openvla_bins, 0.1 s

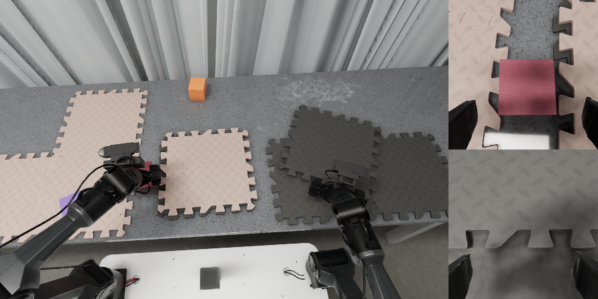R 318 114 793, 21 -7 97, 94 28 -18, 87. L -249 74 783, -5 -3 100, 99 -13 5, 95. Camera 795, -2 -52 -85

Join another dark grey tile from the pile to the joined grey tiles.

128 128 129 128 128 128 225 128 128 128 128 128 128 247
